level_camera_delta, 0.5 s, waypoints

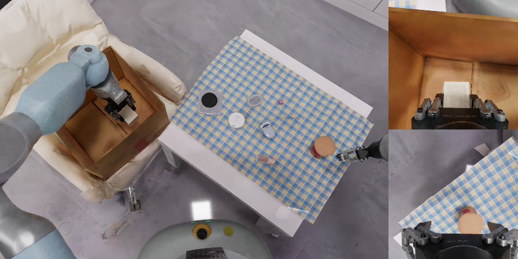R 474 925 202, -4 99 16, -96 1 -27, 103. L -220 1016 345, 16 98 -13, -69 2 -73, 42. Camera 1075, 0 96 28, 100 0 0

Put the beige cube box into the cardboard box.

R500500500 L499532501499501500458
